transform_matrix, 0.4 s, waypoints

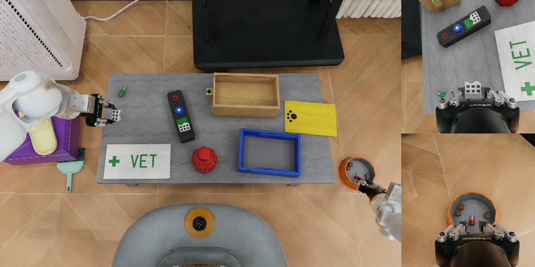R 366 -654 64, 58 -20 -79, -31 -95 1, 26. L 514 265 381, 25 -29 -92, -95 10 -29, 35. Camera 155 -4 1198, 34 0 -94, -1 -100 0
right matrix: 0.756 -0.312 0.576 0.366 -0.243 -0.950 -0.197 -0.654 0.608 0.009 -0.794 0.064; gripper: 0.026
left matrix: -0.176 -0.951 0.252 0.514 -0.952 0.100 -0.288 0.265 0.249 -0.291 -0.924 0.381; gripper: 0.035

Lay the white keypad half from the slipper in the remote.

right gripper: 0.025
left matrix: -0.532 -0.844 0.062 0.522 -0.823 0.498 -0.273 0.191 0.199 -0.196 -0.960 0.371; gripper: 0.000
